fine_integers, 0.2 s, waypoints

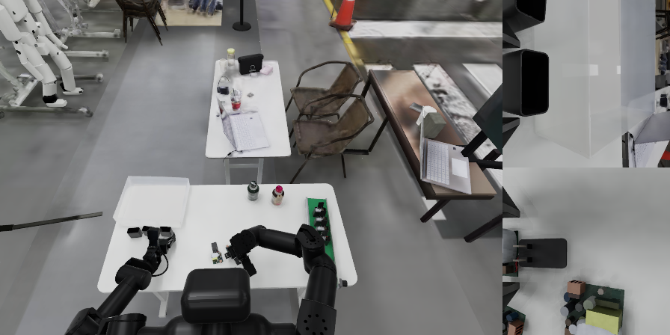R 430 -28 19, 26 14 -96, -46 89 1, 63. L 528 318 22, 85 -7 -52, -8 -100 0, 70. Camera -62 -56 1307, 62 -4 -78, -3 -100 3
42982,-2832,1897,-6680,27712,1090,6324,52829,31784,2153,26983,-1012,15256,6974

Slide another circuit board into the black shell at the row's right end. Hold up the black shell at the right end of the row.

42777,-2747,1689,-6668,27747,1108,6264,52883,31761,2203,26968,-1058,15285,7046
